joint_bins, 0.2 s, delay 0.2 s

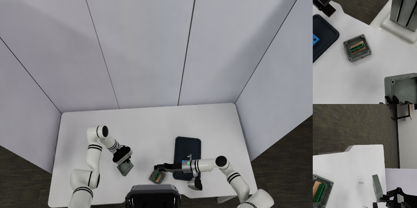R joints 15 95 -117 -73 111 57 -188, 277 -31 214, 8 88 -47, 4 47 88, 45. L joints -56 -114 69 41 -31 -93 -222, 345 141 138, -14 -30 -94, -62 77 -15, 6. Camera -9 -13 1401, 49 -1 -87, -3 -100 0

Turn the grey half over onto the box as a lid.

128 128 128 128 128 128 129 185 113 126 114 110 127 124 66 0
